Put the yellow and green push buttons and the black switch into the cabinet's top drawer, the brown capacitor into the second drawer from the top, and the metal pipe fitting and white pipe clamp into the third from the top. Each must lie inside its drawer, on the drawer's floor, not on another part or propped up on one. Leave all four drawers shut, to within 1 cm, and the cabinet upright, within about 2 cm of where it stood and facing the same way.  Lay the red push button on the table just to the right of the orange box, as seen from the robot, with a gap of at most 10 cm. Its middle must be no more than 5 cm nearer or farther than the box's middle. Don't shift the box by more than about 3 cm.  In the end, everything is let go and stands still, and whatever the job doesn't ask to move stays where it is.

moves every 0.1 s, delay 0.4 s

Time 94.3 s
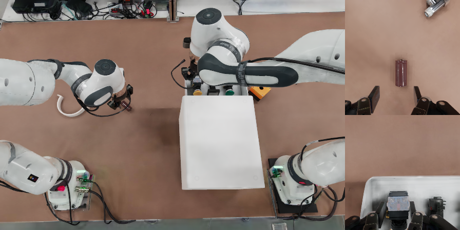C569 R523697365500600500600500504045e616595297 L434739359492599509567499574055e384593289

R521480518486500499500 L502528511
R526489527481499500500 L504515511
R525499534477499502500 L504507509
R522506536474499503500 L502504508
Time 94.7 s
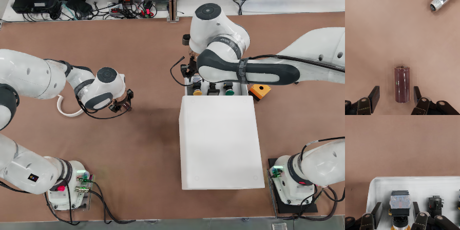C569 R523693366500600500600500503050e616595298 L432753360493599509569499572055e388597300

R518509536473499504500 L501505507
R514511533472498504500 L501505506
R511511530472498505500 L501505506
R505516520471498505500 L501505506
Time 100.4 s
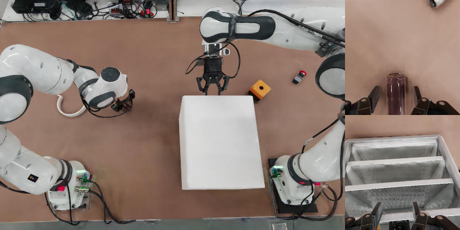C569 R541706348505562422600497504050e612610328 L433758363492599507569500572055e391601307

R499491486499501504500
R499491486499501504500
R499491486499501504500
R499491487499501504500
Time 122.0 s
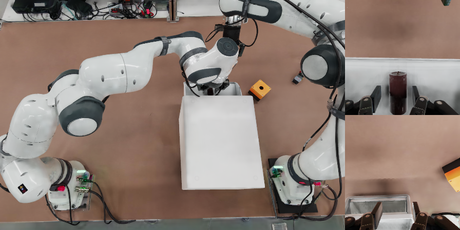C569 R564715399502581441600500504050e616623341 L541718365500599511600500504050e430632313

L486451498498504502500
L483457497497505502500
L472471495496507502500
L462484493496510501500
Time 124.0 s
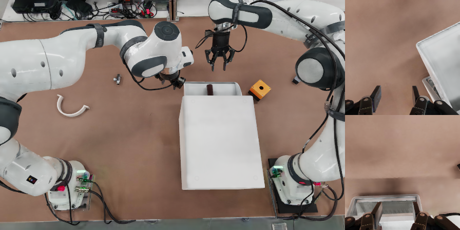C569 R552719393504581442600499505050e611624341 L491700362499599510590506456050e395598296

R479503488 L459504494498512497500
R480502487497501501500 L459504494498512497500
R481502486497501501500 L460503494498512497500
R485501485496501501500 L460502495498512496500
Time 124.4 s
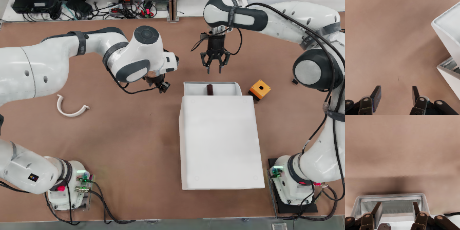C569 R547720390504581441600499505050e609624340 L477704361499600508582506443050e389594288

R489500484495502501500 L461502495499512496500
R492500483495502501500 L462502495499512496500
R496499481494502501500 L462502495499512496500
R498498479494501500500 L462502495499512496500
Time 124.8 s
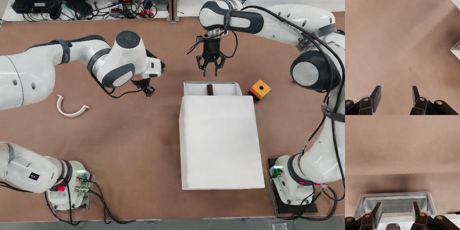C569 R542721387504580440600499505050e608625340 L462708359498600507573506432050e384592281

R499497479494501500500 L463502496499512496500
R499495474494501500500 L463502497499512496500
R500494470493501500500 L463502497499513496500
R501493467493501500500 L465501498499512496500
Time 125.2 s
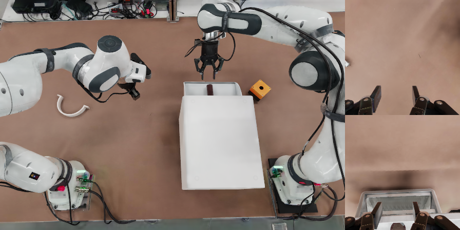C569 R540722383503578438600500505050e607626340 L448712358499600506563506422050e380591274

R503492463494501500500 L465501498499512495500
R504490460494501500500 L465501498499512495500
R504489459494501500500 L465501498500512495500
R504489458495502500500 L464502499500512496500
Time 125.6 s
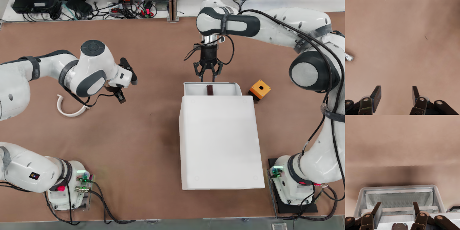C569 R539723378504575434600500505050e607625340 L433715356498600505551505414050e376591269

R505488458495502500500 L464502499500512496500
R505488459495502501500 L464501500500512496500
R505488459495502501500 L462501502501513497500
R505488460495502501500 L460501503501513497500
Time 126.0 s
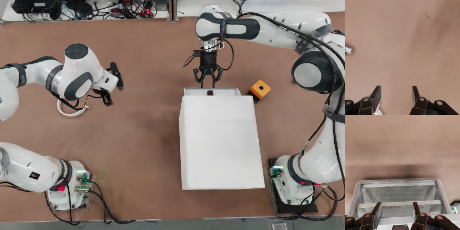C569 R539724370504571430600499506050e607623338 L420719355499600503538503408050e373591265

R505489461495502501500 L460501504502513498500
R505489466495502501500 L458502504502513499500
R505489470494502501500 L458502505502514499500
R505488474494501501500 L458502505502513499500
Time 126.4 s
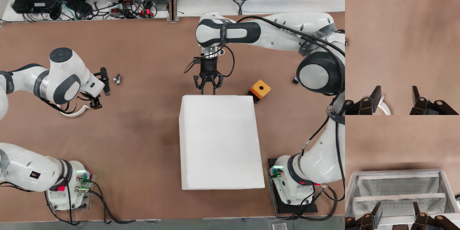C569 R539724360504568427600499505050e608620336 L407723353501600501525501403050e369591261

R505488478495501501500 L458502506502513499500
R505488480496501501500 L456502506502513499500
R506488481497501501500 L457501506502513499500
R506488482497501501500 L456502506502513499500
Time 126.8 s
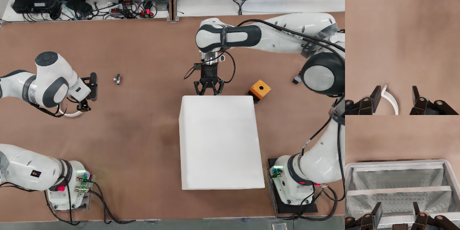C569 R540724352504565424600499505050e608617334 L393727351501600500511500401050e367592259

R505489483 L455502506503513499500
R505489485 L456502507503513499500
R505489485 L454503507502513499500
R505489485 L454504507502513500500
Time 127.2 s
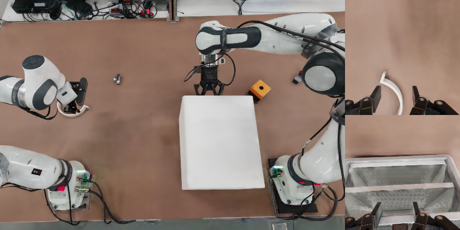C569 R540724349505563422600499505050e609617333 L380730350500600499497499400050e365592259

R504489486 L455504508502512500500
R504489487 L466503508501508500500
R504489488 L469503509501507500500
R504489488 L472504510500506501500
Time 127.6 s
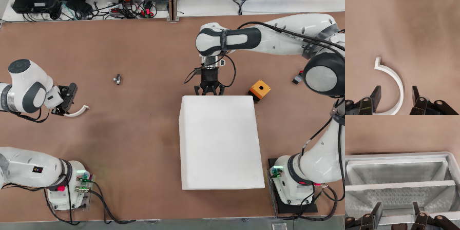C569 R540724347505562422600499505050e609616333 L367733349501600499482499402050e363592258

R504489488 L472504510500506501500
R504489489 L473504510500505502500
R504489489 L474503511500504502500
R504489490 L476501512500503502500
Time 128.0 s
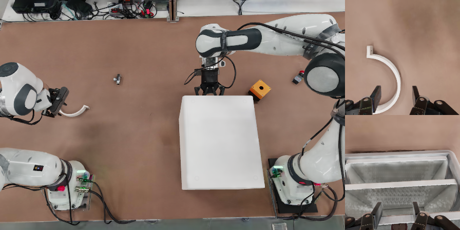C569 R540724346505562422600499505050e609615332 L359734348502600500473500404050e362592258

R504489490 L477501512
R504489490 L477500513500502501500
R504489490 L477500513
R504489490 L477499513500502502500
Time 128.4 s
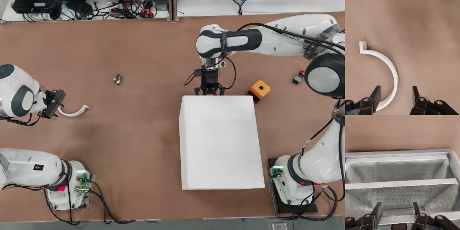C569 R540724345505562422600499505050e609615332 L353736347501600500466500406050e362592259

R504489491 L479499514
R504489491 L482498514
R504489491 L484498514
R504489491 L485497513
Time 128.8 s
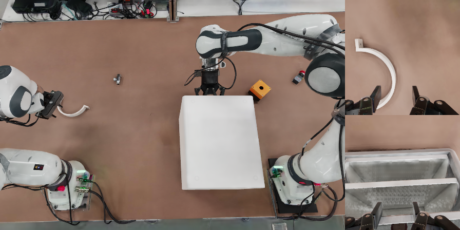C569 R540724344505562422600498505050e609615331 L351737346502600499464500407050e361592260

R504489492 L485497513
R504489492 L485497513
R503489493 L485497513
R503490494 L485497513
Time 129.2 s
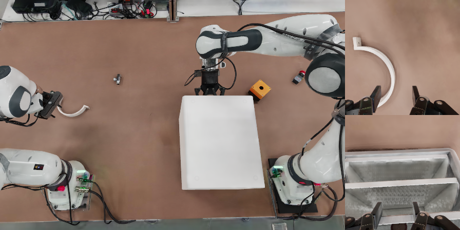C569 R540724344505562422600498505050e609615331 L350738346502600499462500407050e361592261

R502490494 L485497513
R502491494 L486498512
R502492494 L490499508
R502493494 L495500504
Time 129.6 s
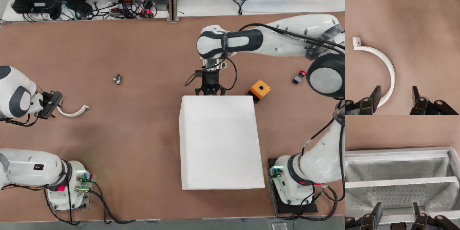C569 R541724343504562422600498504050e609614331 L350738347501600499462500408050e361592261

R502493495
R503494496
R503495496
R502497497
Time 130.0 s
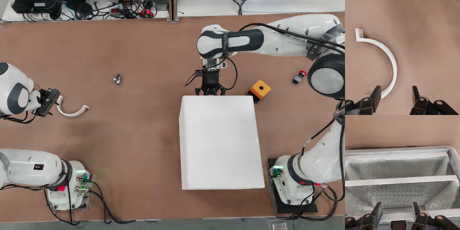C569 R541723343504562422600499504050e610613330 L346737350500600500463500407050e361592264

R502498497
R501498497
R501498497
R501502500 L504514500501499500500
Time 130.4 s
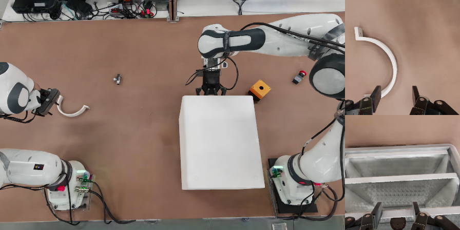C569 R541722343503562422600499503050e610613329 L346737350500600499463499407050e361591265

R501506503498499501500 L507529500
R501509505497499501500 L510542499500498500500
R501513507495500500500 L512552496498497499500
R501517508494500500500 L513556496498496499500
R500519509493499500500 L512556498498496500500
R498519502491499501500 L507541497498497501500
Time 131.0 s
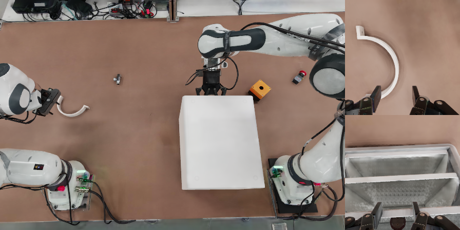C569 R541722343503562422600499503050e610613329 L346739351499600502462501407050e362591269

R497518496490499501500 L502526497498498502500
R497517491491499501500 L501512499
R496515489491500501500 L501502502
R496512488494500500500 L503499502
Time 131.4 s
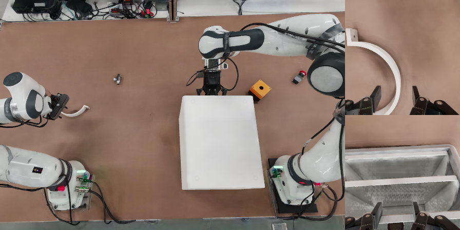C569 R542724343503559419600499503050e610615332 L350753351501600502464502407050e364592288

R497511487496499500500 L503499500500498498500
R497512487 L504499499500498498500
R497513488 L504499498
R496512492 L504499498
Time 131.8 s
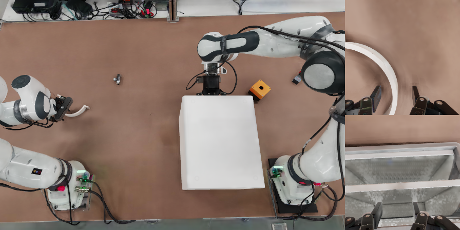C569 R542728339503552415600499503050e609618335 L349758350499600500464499407050e368595297

R496514495 L504499498500497499500
R496514497 L504499498500497499500
R496513498 L504499498500497499500
R495514499 L504499498500497499500
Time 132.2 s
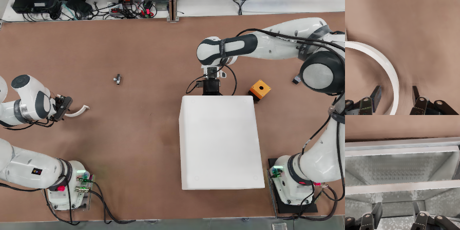C569 R543730335504550413600499504050e609619335 L349758351499600500464499407050e368595297

R495515500 L504499498500497499500
R495516501 L504499498
R495517502 L504499498
R495516502 L504499498
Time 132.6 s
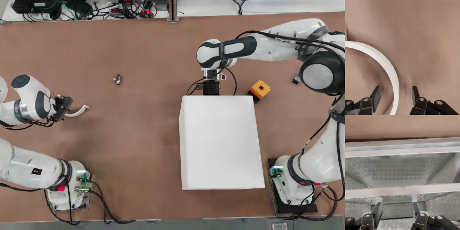C569 R543731333504550413600499504050e609619335 L349758351499600500464499407050e368595297

R495514503 L504499498
R496512503 L503499498
R496511503 L503499497
R495510504 L502499497
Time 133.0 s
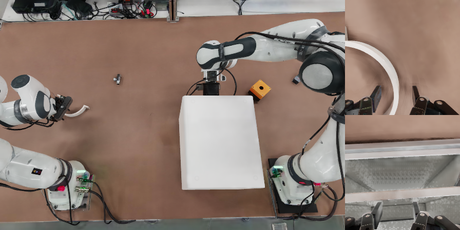C569 R543733332504550413600499504050e608619335 L349758351499600500465500406050e368595297

R495510504 L502499497
R495510504 L501499497
R495510504 L501499498
R495510504 L501499498
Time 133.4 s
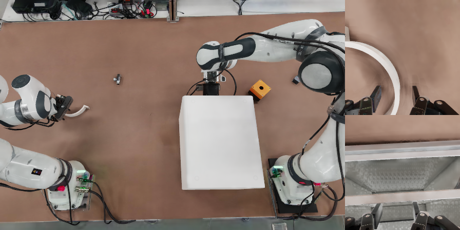C569 R543734332504550413600499504050e608620336 L350758351499600500466500406050e368595297

R496509503 L501499498
R497507504 L501499498
R499505504 L501499498
R499502504 L501499498
R500502504 L501499498
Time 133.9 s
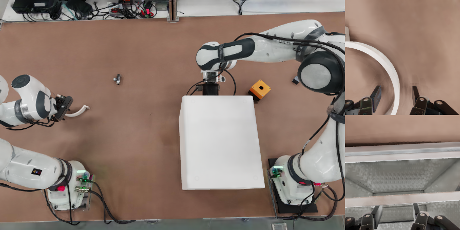C569 R542734332504550413600499504050e608620336 L350758351499600500467500406050e368595297

R500502504 L501499498
R500502504
R500502503
R500502503
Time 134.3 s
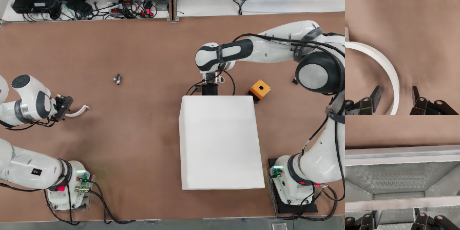C569 R542736332504550413600500504050e607621337 L350758350499600500467500406050e368595297

R500502502
R500502502
R500502502
R500502502
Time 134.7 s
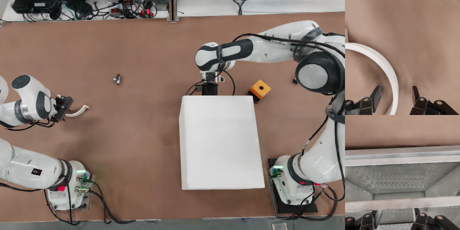C569 R542736333504550413600500504050e607621337 L350758350499600500467499406050e368595297

R500502502
R500502502
R500502501
R500502501
